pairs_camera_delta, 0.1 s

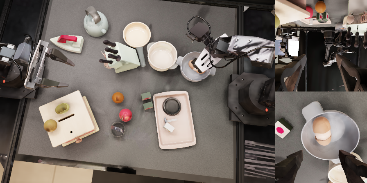R 238 -122 812, -15 1 99, -72 69 -11, 63. L -219 -55 683, 93 27 25, 20 -94 26, 63. Camera 856, 1 -22 -97

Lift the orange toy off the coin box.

L: position x=-25 y=+38 z=-12 rotation rx=+9.2 ry=-1.5 rz=+14.3
